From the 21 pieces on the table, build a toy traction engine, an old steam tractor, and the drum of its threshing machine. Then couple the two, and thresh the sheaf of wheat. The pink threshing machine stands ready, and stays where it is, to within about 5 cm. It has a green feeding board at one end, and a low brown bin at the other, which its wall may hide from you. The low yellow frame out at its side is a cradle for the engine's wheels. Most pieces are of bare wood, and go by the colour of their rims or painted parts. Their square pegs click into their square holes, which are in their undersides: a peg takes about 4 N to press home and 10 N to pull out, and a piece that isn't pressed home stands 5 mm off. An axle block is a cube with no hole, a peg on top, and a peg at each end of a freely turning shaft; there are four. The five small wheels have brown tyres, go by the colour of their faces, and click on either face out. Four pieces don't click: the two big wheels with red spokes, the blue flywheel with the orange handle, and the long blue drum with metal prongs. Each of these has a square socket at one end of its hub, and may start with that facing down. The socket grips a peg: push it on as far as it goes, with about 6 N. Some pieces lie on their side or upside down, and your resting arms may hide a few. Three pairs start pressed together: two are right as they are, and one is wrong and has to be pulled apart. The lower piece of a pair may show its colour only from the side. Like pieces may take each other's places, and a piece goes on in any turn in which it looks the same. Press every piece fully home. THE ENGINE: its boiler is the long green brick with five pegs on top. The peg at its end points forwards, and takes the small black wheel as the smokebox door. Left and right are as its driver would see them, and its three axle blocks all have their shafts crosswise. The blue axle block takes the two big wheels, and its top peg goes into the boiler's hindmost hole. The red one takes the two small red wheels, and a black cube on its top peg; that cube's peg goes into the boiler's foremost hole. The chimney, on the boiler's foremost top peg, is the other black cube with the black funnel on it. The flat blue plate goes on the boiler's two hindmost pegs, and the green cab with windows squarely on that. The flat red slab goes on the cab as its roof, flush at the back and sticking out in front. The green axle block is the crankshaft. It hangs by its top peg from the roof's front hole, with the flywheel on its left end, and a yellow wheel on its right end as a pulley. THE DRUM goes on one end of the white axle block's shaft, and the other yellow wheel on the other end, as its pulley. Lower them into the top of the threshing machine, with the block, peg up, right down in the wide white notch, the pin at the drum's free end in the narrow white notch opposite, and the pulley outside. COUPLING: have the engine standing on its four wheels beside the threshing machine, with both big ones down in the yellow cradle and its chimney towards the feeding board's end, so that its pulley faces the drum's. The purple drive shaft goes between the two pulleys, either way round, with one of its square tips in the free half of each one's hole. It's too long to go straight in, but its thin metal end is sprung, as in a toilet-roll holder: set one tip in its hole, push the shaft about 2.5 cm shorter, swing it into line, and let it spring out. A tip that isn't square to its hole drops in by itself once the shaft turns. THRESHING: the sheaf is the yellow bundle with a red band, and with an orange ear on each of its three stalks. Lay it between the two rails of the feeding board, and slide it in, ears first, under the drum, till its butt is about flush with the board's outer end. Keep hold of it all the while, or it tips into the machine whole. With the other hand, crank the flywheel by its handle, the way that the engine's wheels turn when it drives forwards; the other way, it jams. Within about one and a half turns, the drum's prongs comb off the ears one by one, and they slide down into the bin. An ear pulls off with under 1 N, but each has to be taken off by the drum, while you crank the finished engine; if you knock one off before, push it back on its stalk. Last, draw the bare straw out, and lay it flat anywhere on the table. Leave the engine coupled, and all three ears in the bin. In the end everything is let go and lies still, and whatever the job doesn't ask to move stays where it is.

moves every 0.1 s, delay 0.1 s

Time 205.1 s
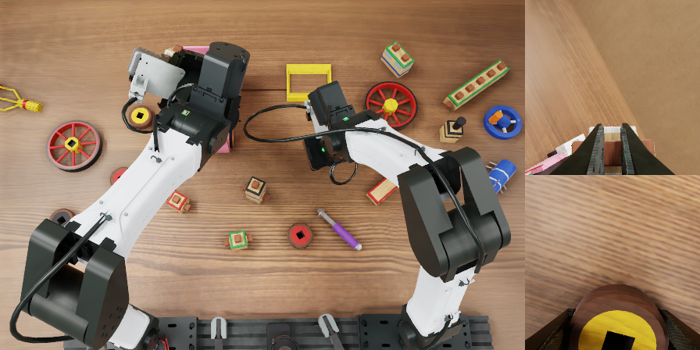C571 R529727340490596525596502528051 L456667362444534575546437563013

L522503480508503496490
L519505479508502496490
L522507477510503495490
L528510474510504494490
L518508478507503496490
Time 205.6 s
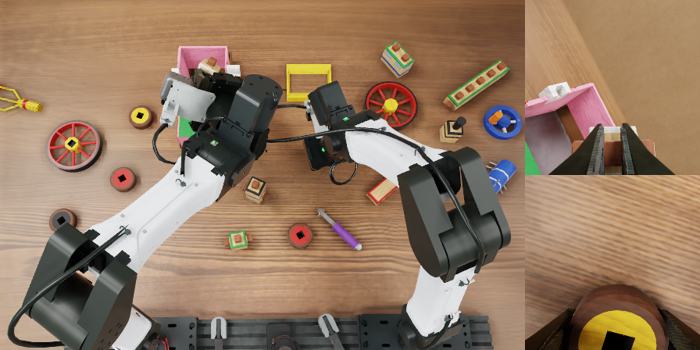C571 R529727340490596525596502528051 L471670356453529584546427551013

L515508477507502495490
L518510475508503493490
L525514471509505492490
L516511476507503494490
L513514476506502495490
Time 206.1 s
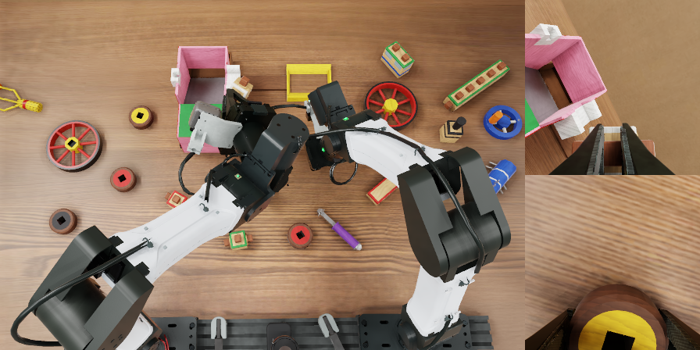C571 R529727340490596525596502528051 L484674349464523590543418538013

L514516474506503493490
L520522469506505493490
L512521475504503495490
L510524475503503495490
L510526472504504494490
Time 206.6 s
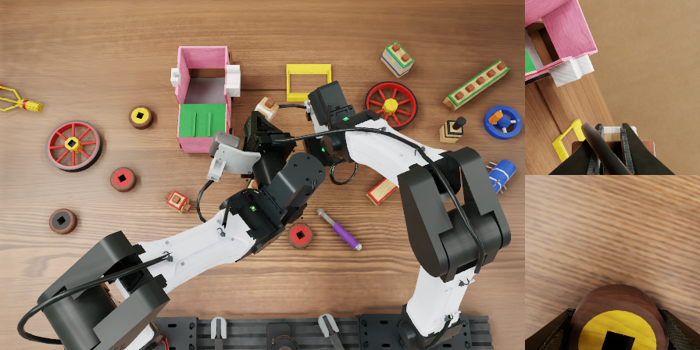C571 R529727340490596525596502528051 L494678341474518595535410527013

L515530466505506493490
L508526473503504496490
L504527473502504496490
L504526470503505493490
L507531464503507492490
